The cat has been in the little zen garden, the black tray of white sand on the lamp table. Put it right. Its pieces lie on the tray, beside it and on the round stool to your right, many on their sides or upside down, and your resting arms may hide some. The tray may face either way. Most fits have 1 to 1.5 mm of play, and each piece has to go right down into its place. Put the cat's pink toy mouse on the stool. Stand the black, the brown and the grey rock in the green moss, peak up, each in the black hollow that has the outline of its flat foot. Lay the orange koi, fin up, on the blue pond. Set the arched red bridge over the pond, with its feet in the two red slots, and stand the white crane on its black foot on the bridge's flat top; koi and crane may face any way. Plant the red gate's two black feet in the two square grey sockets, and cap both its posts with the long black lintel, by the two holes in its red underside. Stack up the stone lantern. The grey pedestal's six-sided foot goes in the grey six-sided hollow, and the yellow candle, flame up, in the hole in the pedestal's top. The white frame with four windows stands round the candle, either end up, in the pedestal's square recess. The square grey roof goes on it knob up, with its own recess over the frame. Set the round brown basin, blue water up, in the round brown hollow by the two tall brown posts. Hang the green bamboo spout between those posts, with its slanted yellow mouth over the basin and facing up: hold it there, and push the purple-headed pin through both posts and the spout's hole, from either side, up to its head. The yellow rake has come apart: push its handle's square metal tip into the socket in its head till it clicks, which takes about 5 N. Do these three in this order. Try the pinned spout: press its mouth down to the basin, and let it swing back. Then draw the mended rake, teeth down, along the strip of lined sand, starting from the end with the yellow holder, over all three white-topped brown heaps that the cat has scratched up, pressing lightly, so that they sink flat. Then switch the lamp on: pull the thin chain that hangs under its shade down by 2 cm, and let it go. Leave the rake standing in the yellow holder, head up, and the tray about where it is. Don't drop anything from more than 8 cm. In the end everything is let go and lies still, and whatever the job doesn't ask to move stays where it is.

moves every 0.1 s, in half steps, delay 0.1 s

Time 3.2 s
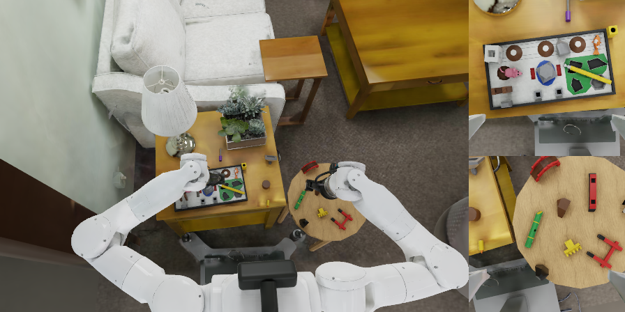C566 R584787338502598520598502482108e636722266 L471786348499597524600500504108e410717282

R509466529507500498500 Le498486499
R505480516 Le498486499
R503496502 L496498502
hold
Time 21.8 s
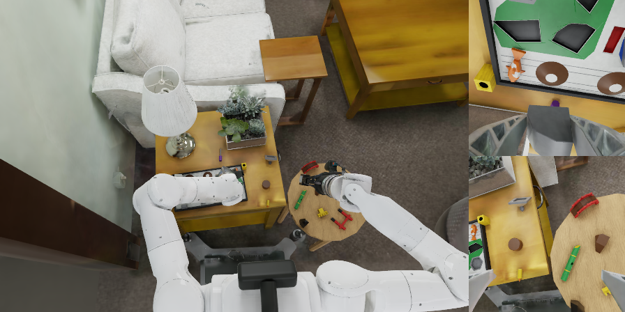C566 R574784347482588544597523493094e638705257 L493831375495582556404511475033e449712312

R449528519530468517481 L596446454542538504490
R443530517525462516487 L594448453541538505490e561500512
R441528523519458514481 L589450456541536505490e571508512
R436530523516456512487 L589456453540534502490
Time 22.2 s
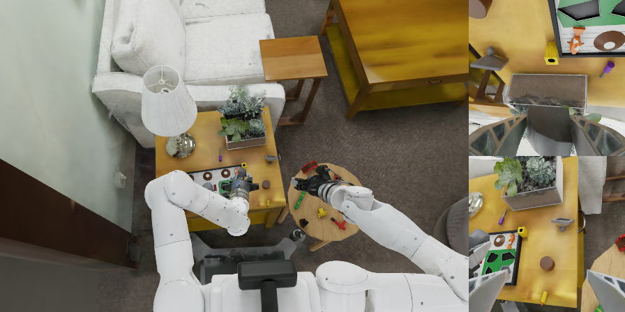C566 R562788352459573554591533524070e638703255 L511818369511560580401512504033e458710314

R431528526510452510481 L577464460542536504490
R428530524501450508487 L568470465542538506490
R427518536498450509493 L542482474536528504490e497564498
R426512537496450509500 L535490476529524501490e496556495
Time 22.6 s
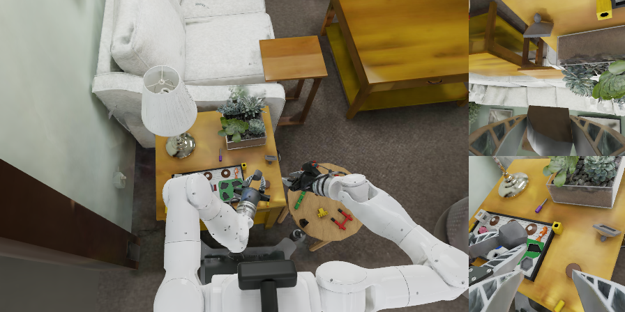C566 R550794355438569538575536556048e636717265 L527808363531533589405504531033e468716315

R430506538492450507500 L512504487513510502490
R434504533488450506500 L496508495
R439496532484452505500 L501504498e464520496
R448492531479454502500 L505502496e452526492
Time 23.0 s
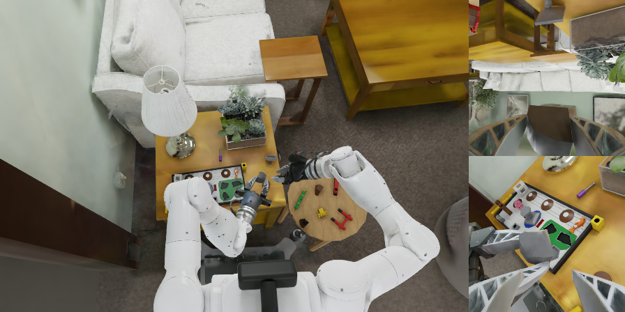C566 R541799358428569511553543573048e628732281 L529808361536525590407500537033e468721314

R458488531483464500500 L496504499
R462484532490472500500
R474488518497484500500 L502502497e476514495
R483492513 L504502498e478514493
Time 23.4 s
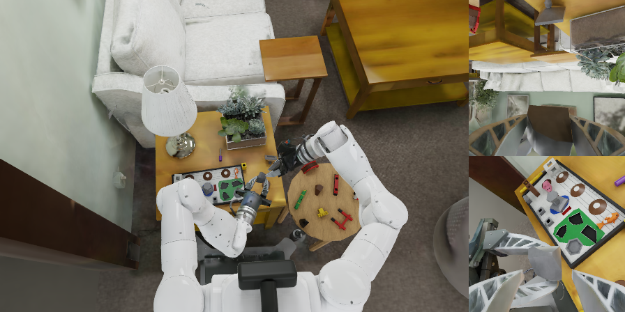C566 R535799361429568482532555577048e611732303 L529808361536526590407500538033e462725314

R495496504e495490506 L498504499
hold
hold
hold
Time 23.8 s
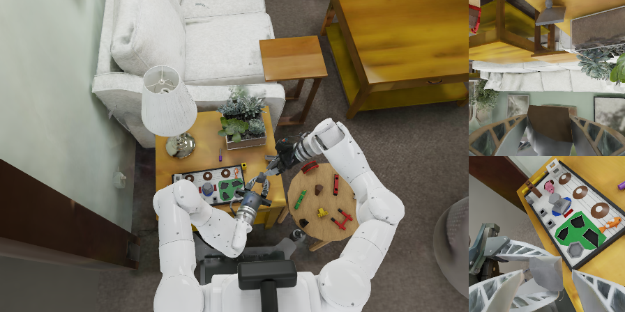C566 R533798362429568480530554578048e609731305 L529808361536526590407500538033e459726313

hold
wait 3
R482514494
R464528488500496500500
R459530482
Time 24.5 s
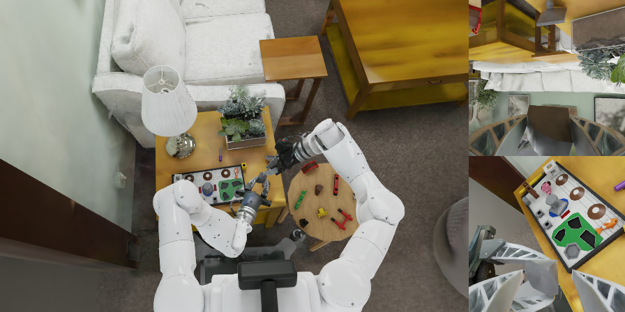C566 R533799363430568481531553579048e609731305 L529808361537526589407500538033e459726313

R463528486
R475520489
R482512491
R488504496
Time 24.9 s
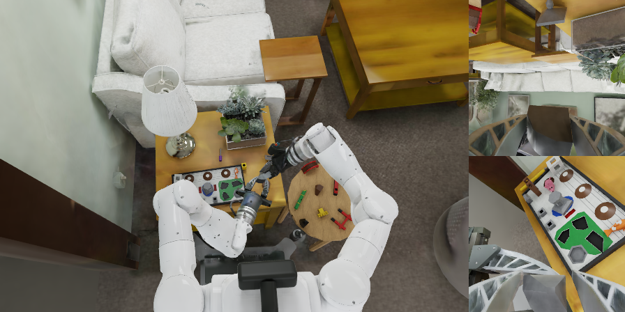C566 R527805361430568480530554579048e606734306 L529808361537526589408500538033e459726313

R492500497
R496498499500500500474
R496498499500500500474
R496498499499500502485
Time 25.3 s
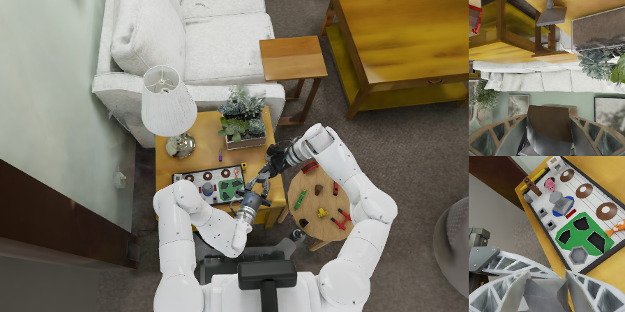C566 R526805360430568479529554579035e605734306 L529808361537526589407500538033e459726313

R497500500500500500490
R497500500500500500490
R497500500500500500490
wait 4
L501500498500500500514
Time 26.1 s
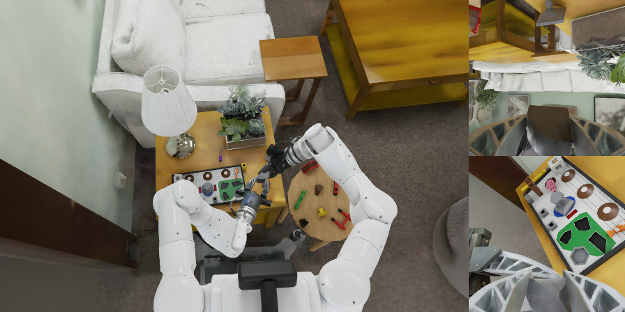C566 R525805360430568479529554579033e605734306 L529808361537526589407500538033e459726313

L501500498500500500511
L501500498498500499507
hold
hold
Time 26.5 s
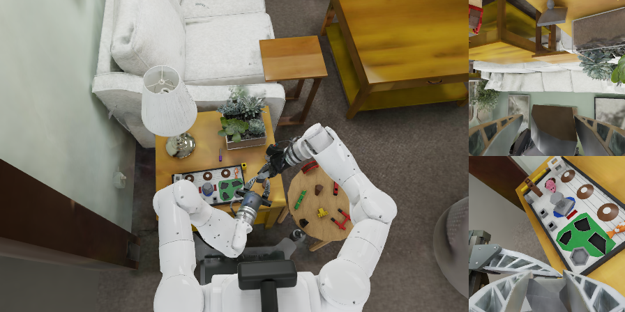C566 R525805360430568479529554579033e605734306 L530808360537526589408500538043e459726313

hold
L495498496
L493496490
L492496484e459520488
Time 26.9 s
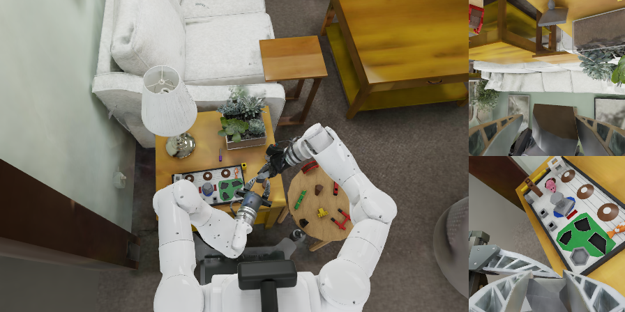C566 R525805360430568479529554579033e605734306 L529808360537526589408501538043e458727313

L489498485e449528482
L479496465
L476490445
R483518503506498499490 L458496462500502500500e430520471
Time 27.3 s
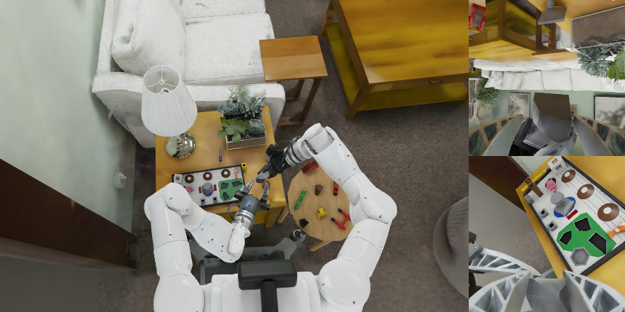C566 R525805360430568479529554579033e605735306 L527805355537525590408501538043e450730310

R465534507511498495490 L441502489e406520459
R436558505519492491490 L400504511504496498500
R416572506525488489490 L390498511509500494500
R404580502527486487490 L372502513512502497500e388496423
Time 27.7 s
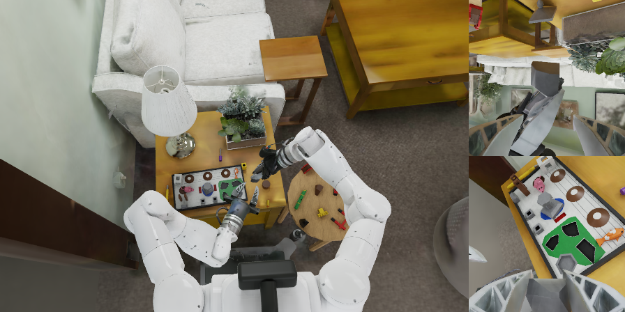C566 R518814364434574486530543585033e601738307 L515804352540521589409502540043e434731302

R403584501528484486490 L367500516516502499500e387500407
R403584501531484485490 L357504516510496507500
R402584502531486485490 L366502513504496515500
R410576498527486487490 L372494515495494511500e429448418
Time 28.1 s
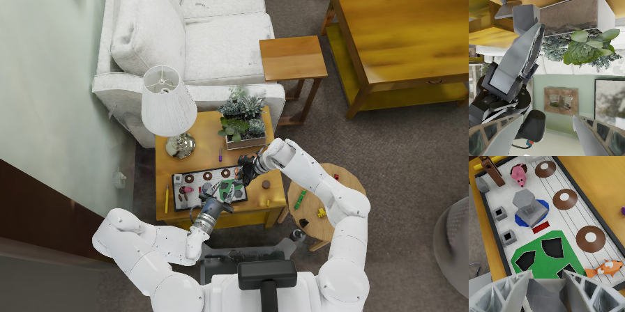C566 R501831367444583498526520594033e589744310 L490803354542515590410498543043e416727288

R418566497527486487490 L373492518486492505500e429446401
R435550497522490491490 L385488518487492501500
R446538495514492495490 L404486516491494498500
R472530497505496496490 L429490512496496499500e473484435
